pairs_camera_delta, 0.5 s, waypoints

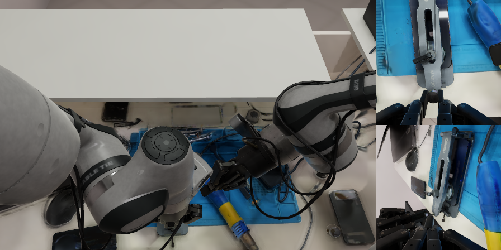R 42 152 812, -78 56 28, 55 41 73, 0. L -38 222 799, -1 55 83, 100 4 -1, 19. Camera 838, 0 -64 -77

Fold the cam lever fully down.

R: position x=+64 y=-22 z=-37 rotation rx=-0.1 ry=+0.4 rz=-0.7 grip=+1 | L: position x=+0 y=+2 z=+2 rotation rx=-0.8 ry=+17.0 rz=+25.0 grip=-19
